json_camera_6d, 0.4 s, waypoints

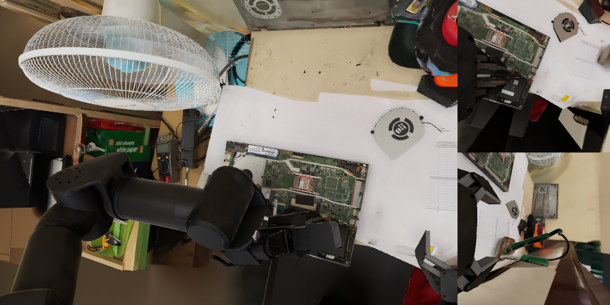R 387 119 642, 14 -95 29, 89 -1 -46, 107. L 178 154 820, 67 -2 74, 16 98 -12, 26. Camera 855, -44 -4 -90
{"right": {"position": [0.387, 0.119, 0.642], "rotation": [-0.439, -0.325, -0.837, 0.887, -0.010, -0.462], "gripper": 0.107}, "left": {"position": [0.178, 0.154, 0.820], "rotation": [0.729, -0.193, -0.657, 0.155, 0.981, -0.116], "gripper": 0.026}}

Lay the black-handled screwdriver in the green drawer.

{"right": {"position": [0.387, 0.119, 0.642], "rotation": [-0.439, -0.325, -0.837, 0.887, -0.010, -0.462], "gripper": 0.107}, "left": {"position": [0.178, 0.155, 0.820], "rotation": [0.726, -0.195, -0.659, 0.151, 0.981, -0.124], "gripper": 0.000}}
